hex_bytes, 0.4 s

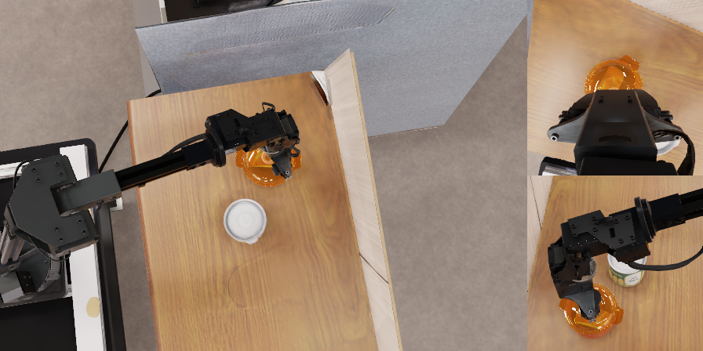R 12 828 178, 2 100 1, 49 0 -87, 41. Camera 915, 0 99 17, 100 0 0

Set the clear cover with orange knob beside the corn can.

7F67F188A7FF80980237B
